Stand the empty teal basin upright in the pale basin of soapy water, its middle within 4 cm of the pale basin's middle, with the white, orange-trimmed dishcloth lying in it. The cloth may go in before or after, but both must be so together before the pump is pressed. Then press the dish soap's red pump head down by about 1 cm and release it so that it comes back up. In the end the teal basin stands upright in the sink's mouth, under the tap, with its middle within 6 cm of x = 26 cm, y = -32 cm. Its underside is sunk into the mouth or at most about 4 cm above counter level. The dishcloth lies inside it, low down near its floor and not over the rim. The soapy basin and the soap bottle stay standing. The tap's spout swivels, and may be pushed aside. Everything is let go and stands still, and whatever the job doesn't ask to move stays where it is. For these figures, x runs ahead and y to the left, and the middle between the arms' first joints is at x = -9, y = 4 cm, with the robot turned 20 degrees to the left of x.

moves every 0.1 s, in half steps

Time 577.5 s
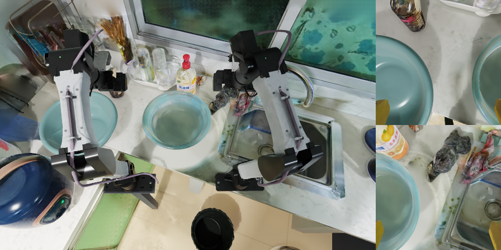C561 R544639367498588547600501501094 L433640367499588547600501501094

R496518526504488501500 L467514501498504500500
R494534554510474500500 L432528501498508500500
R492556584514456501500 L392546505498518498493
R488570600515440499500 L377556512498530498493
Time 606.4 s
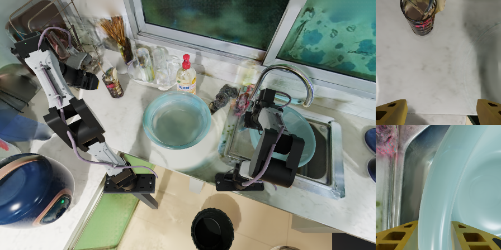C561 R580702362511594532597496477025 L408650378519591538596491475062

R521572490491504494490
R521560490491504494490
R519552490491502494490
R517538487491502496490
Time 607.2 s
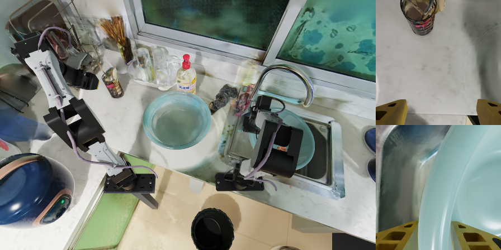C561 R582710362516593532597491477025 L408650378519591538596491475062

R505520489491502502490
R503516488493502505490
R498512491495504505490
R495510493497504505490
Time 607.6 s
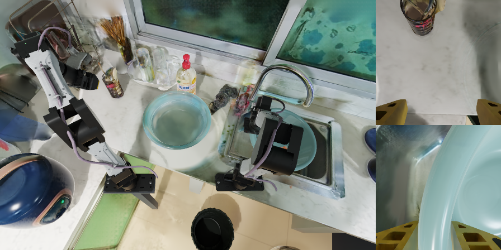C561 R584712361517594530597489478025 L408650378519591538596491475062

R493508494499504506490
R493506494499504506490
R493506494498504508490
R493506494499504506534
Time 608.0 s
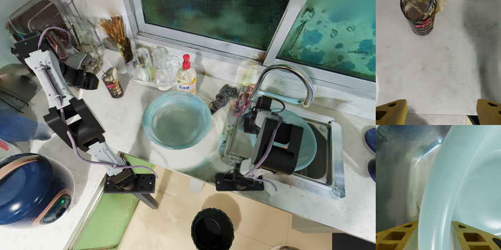C561 R583712361517594529597490477029 L408650378519591538596491475062

R493506496499504506534
R496502499499502504525
R506488511505498497500
R508486512506496493500
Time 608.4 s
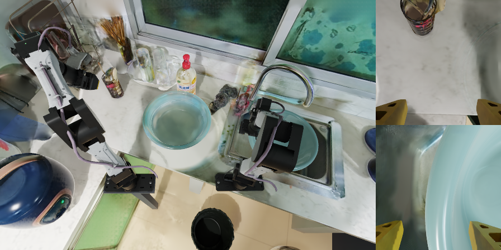C561 R582714359512596526597494475058 L408650378519591538596491475062

R508486512504496493500
R508458512504496493500
R508428512504496493500
R503384515511496494500
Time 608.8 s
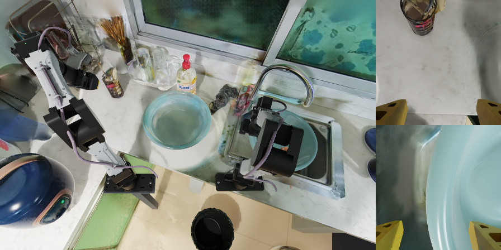C561 R581709357511597523597495475058 L408650378519591538596491475062

R498358520518496494500
R476354507524498495500
R458360497528498496500
R441372487529498500500
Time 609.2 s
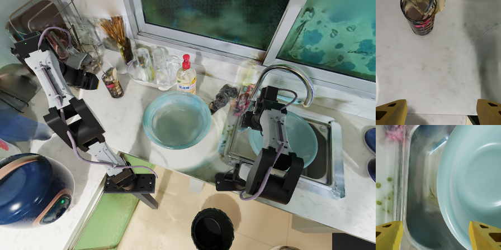C561 R576688354512594531597496476058 L408650378519591538596491475062

R440378485531500501500
R449402489526502502500
R461422491520506502500
R482452498512508501500
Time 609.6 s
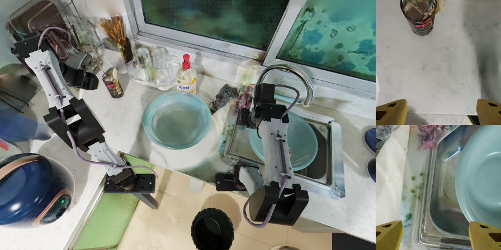C561 R567674351509590542598501478058 L408650378519591538596491475062

R497470505509506498500
R505480507505504497500
R505482507505502495500
R503482507505502495500
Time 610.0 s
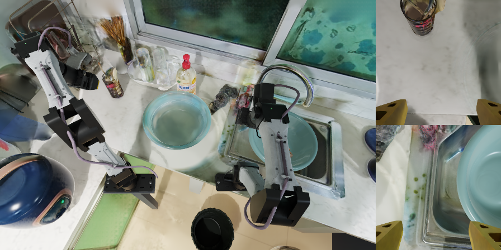C561 R567673351509590543597502476058 L408650378519591538596491475062

R503484507503502495500
R503486505
R503492503
hold
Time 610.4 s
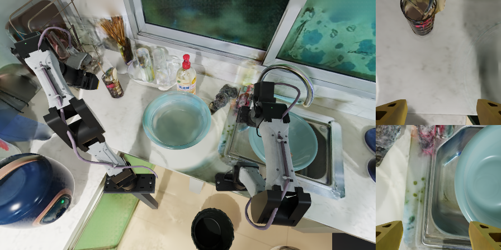C561 R567671352511589544597500475058 L408650378519591538596491475062

hold
hold
hold
hold
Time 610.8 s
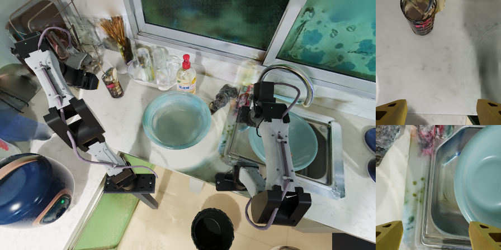C561 R567671352511589544597500475058 L408650378519591538596491475062

hold
hold
hold
hold
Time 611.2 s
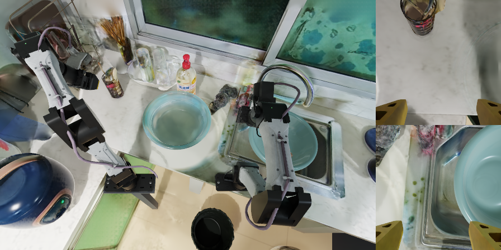C561 R567671352511589544597500475058 L408650378519591538596491475062

hold
hold
hold
hold
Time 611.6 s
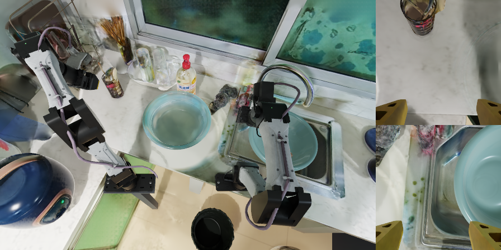C561 R567671352511589544597500475058 L408650378519591538596491475062

hold
hold
hold
hold
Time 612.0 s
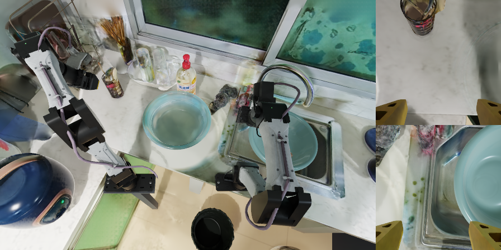C561 R567671352511589544597500475058 L408650378519591538596491475062

done
